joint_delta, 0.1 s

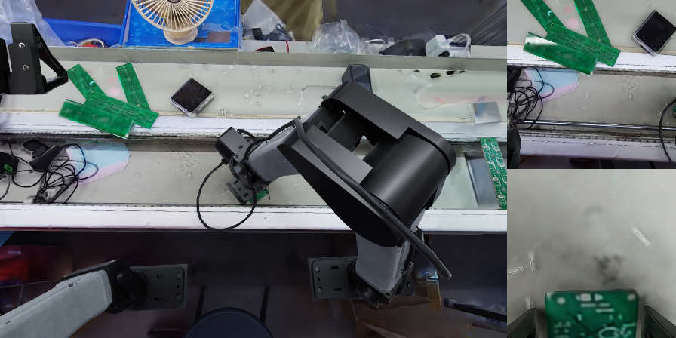R joints 44 120 49 -13 0 7, 231 -12 14, 9 7 -99, 60 -80 -1, 67. L joints 13 77 97 -84 5 11, 273 276 418, 44 1 -90, 1 -100 0, 98. Camera 57 5 682, 31 -4 -95, -4 -100 3

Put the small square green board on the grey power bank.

R499506497503502504492
